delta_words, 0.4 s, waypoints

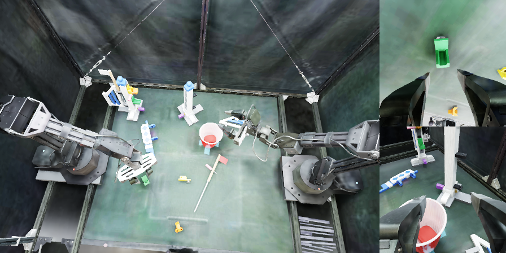R 147 805 403, -84 21 51, 52 -1 86, 60. L -176 914 182, 9 98 -16, 85 1 53, 37. Camera 984, 1 91 42, 100 -1 0

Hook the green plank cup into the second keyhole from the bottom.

R open 1 L right 4 down 56 near 8 tipaway 0 open 1
